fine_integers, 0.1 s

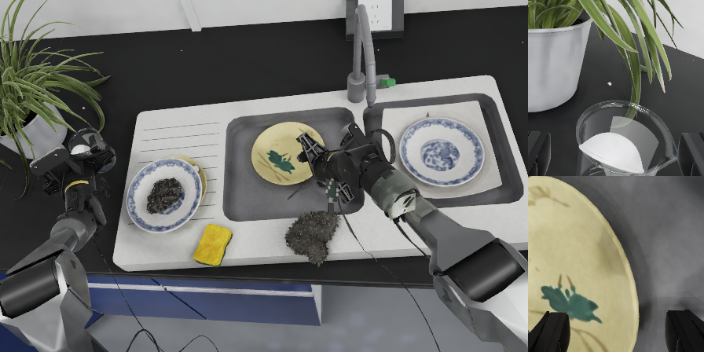R 479 50 50, 42 43 -80, -56 -57 -60, 49. L 489 557 128, 86 46 -24, 50 -86 13, 67. Camera 19 -8 855, 48 17 -86, 7 -98 -16
47882,4963,5012,-23419,9543,-3199,4927,48869,55676,12798,-22026,-7158,-17831,6675

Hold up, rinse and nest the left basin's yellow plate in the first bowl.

47783,5482,3397,-23398,9496,-3291,2841,46114,52534,15045,-21762,-5106,-17881,6787
